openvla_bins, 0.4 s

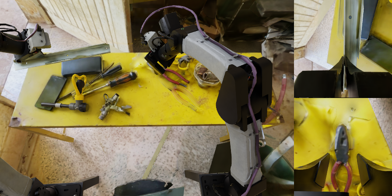R 58 -143 702, -41 11 91, 54 -77 34, 64. L -407 -167 589, 39 -7 92, 23 97 -2, 2. Camera 613, 3 -38 -92

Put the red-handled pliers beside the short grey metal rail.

130 122 111 131 125 130 193 128 128 128 128 128 128 0
